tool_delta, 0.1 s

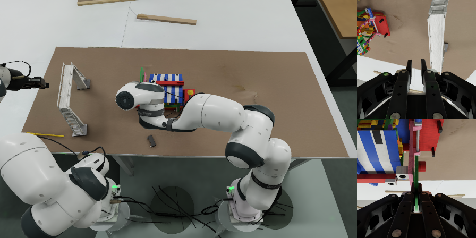R -178 895 655, 0 70 71, -100 -1 1, 7. L -538 725 523, 26 86 44, -96 28 2, 17. Camera 1126, 2 89 46, 100 -2 0

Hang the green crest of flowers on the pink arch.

R500493496500500500493 L500500500500500500499
